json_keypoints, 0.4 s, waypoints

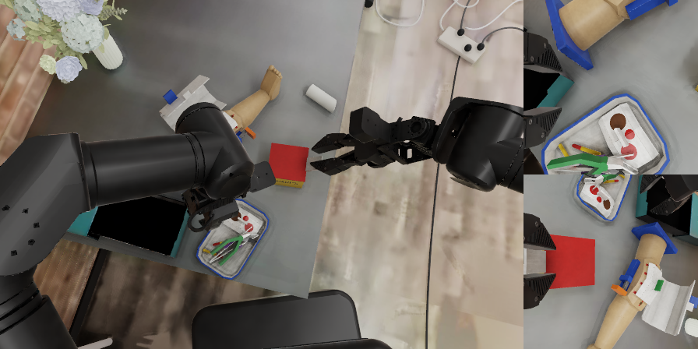R 454 -124 124, 16 62 -77, 97 -25 0, 30. L 370 152 94, 13 34 -93, -94 -26 -22, 43. Camera 190 35 901, 29 -3 -96, -11 -99 0
{"right": {"points": [434.9, -198.2, 215.9, 429.9, -117.5, 123.8, 477.9, -129.7, 123.8]}, "left": {"points": [355.3, 111.4, 205.6, 340.7, 143.7, 86.7, 400.1, 160.2, 100.7]}}

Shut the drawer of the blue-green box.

{"right": {"points": [435.0, -198.2, 215.9, 429.7, -117.5, 123.8, 478.1, -129.8, 123.7]}, "left": {"points": [304.9, 129.3, 195.9, 293.7, 179.3, 82.7, 356.2, 185.1, 97.4]}}
